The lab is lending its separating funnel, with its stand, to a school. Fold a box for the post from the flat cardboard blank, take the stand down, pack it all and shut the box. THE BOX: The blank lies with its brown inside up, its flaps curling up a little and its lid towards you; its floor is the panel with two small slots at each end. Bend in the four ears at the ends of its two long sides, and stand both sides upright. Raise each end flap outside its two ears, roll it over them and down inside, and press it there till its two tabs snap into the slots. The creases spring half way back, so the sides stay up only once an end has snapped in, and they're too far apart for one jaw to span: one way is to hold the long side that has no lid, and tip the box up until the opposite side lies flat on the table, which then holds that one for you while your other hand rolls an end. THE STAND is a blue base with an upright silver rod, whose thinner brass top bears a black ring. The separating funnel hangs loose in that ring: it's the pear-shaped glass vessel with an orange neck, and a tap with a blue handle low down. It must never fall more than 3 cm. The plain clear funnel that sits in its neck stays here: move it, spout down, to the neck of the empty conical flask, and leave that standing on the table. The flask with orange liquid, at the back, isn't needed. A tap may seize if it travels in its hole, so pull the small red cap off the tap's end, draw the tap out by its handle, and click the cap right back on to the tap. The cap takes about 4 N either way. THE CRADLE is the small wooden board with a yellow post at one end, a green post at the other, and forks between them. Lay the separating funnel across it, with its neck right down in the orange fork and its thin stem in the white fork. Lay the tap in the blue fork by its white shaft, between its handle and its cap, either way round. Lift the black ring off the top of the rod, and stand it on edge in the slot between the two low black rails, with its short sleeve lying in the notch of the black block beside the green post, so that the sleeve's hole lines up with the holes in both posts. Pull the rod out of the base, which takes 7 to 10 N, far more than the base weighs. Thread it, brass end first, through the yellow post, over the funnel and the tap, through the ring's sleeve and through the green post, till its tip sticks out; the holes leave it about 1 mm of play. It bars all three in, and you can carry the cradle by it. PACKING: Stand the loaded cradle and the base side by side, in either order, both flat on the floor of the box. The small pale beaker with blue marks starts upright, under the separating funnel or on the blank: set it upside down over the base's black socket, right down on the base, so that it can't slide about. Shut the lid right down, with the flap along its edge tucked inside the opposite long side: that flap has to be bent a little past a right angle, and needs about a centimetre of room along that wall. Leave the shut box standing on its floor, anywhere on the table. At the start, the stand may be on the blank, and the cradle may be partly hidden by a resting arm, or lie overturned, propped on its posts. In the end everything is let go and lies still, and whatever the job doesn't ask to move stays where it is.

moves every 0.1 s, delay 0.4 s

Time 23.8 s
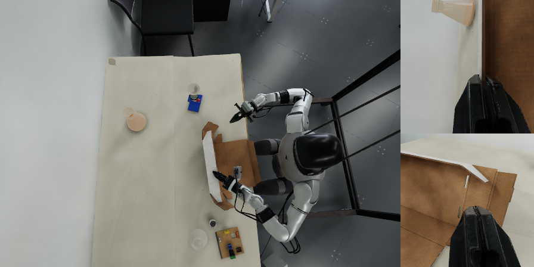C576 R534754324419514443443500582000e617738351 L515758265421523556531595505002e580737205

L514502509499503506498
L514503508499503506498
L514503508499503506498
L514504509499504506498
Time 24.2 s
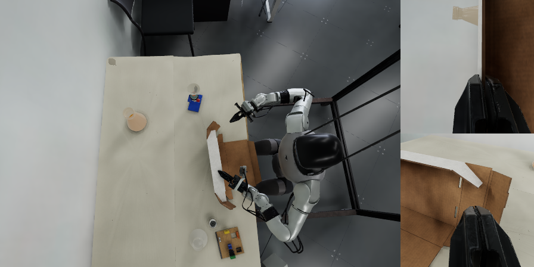C576 R534754325418514444444500583000e617738351 L520757266418510556513599502002e584740205

L515504509499503506498
L512504508499503503498
L509504507499503500498
L507504507500503498498
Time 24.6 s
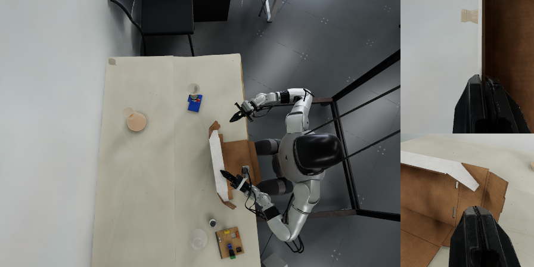C576 R534754325418515444444500583000e617738351 L523756266417503556504600501002e585742205

L506504507500503498498
L506504507500503498498
L506504507500503498498
L505504506500503498498
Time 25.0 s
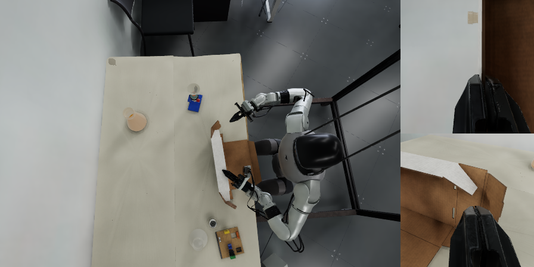C576 R534754325418515444444500583000e617738351 L525756267417498556498600500002e586743205

L504503505500502498498
L503502503
L501502501
hold
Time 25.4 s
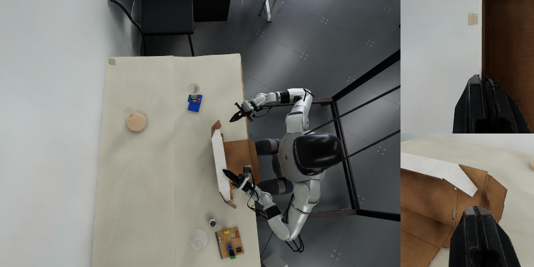C576 R534754325418515444444500583000e617738351 L525757267418498557498600500002e586743205

hold
hold
L500502500
L500504500
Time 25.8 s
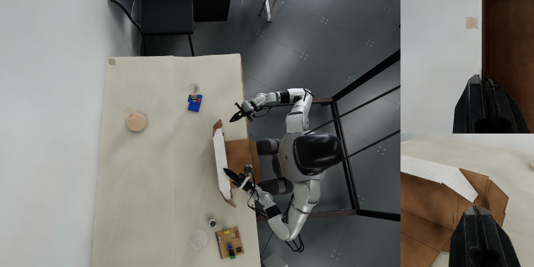C576 R534754325418515444444500583000e617738351 L526757268419499558499600500002e586743205

L503503500
L506503500
L507502500
L508502500
L509502500
L509502500
L506502500
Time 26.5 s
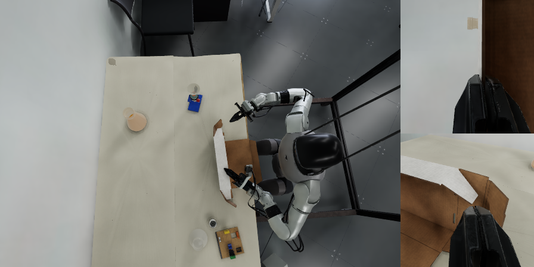C576 R534754325418515444444500583000e617738351 L527757269419498558498600500002e586743205

L503503500
L502503499
L501503499
L501503500
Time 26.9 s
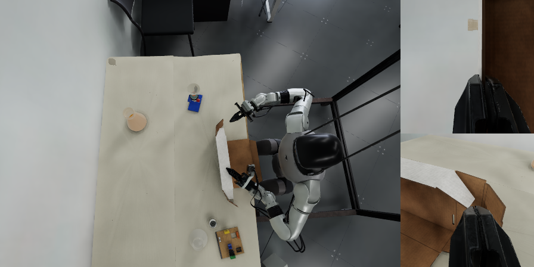C576 R534754325418515444444500583000e617738351 L529757269419498558498600500002e587744205

L501503499
L501503499
L501503499
L501503499
L501503500
R491501491501507498500 L500502499500500496498
R481502483501515497500 L499502499500500493498
R478506476501517495500 L499502499500500493498
R480510476502517495500 L499503499500500495498
R490523480502512496500 L500503500
R499533482502508497500 L499503499
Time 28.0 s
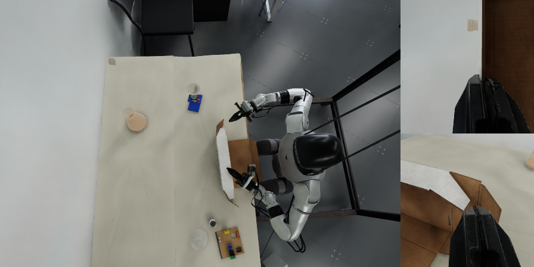C576 R532754324415516450449501586000e616739351 L530757269419499559499600500002e588743205

R504532480502504499500 L499503499
R505524475 L499503499
R511523488503498496500 L500503499
R517526505504498491500 L500503499
